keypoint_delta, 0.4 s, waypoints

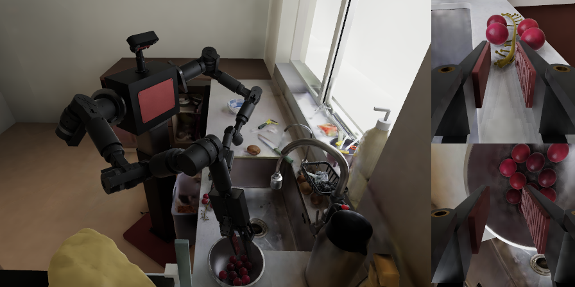R 81 707 462, 25 95 -17, -84 30 46, 30. L -1 809 811, -20 28 -94, -98 0 21, 23. Camera 824, 0 57 82, 100 0 0

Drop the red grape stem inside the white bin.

R498485508502501501493502503 L500498499496500501505500499
